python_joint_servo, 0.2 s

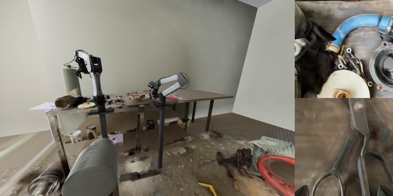R joints 41 35 18 -44 21 34, 166 -247 420, 57 2 -82, 3 -100 -1, 57. L joints 41 91 111 -87 19 37, 279 483 679, 49 1 -87, 0 -100 -1, 98. Camera -824 115 676, 93 -28 -23, -28 -96 0
right.servo_j([0.708, 0.615, 0.306, -0.763, 0.366, 0.589])
right.gripper.move(0.057)
left.servo_j([0.717, 1.580, 1.943, -1.523, 0.329, 0.654])
left.gripper.move(0.098)

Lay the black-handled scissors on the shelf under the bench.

right.servo_j([0.797, 0.551, 0.266, -0.801, 0.462, 0.710])
right.gripper.move(0.058)
